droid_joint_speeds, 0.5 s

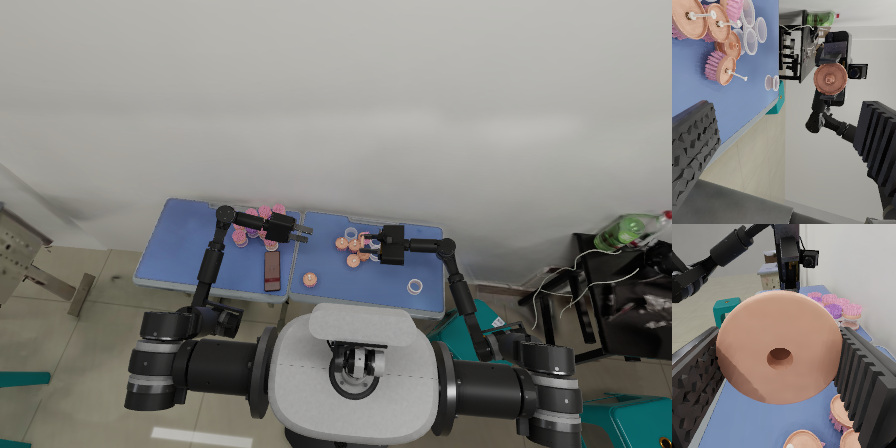R joints -74 78 71 -87 95 72 -73, 475 -33 201, 3 99 -14, 99 -4 -10, 50. L joints -105 -86 100 -100 -78 88 -26, 495 171 191, -3 -96 -29, -1 -29 96, 66. Camera -91 36 1301, 50 3 -87, 8 -100 1

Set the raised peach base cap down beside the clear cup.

[0.31, -0.56, -0.12, -0.55, -0.60, 0.50, 1.56, 0.44, -0.37, 0.26, 0.53, -0.16, 0.77, 0.43, -0.51, 0.18]
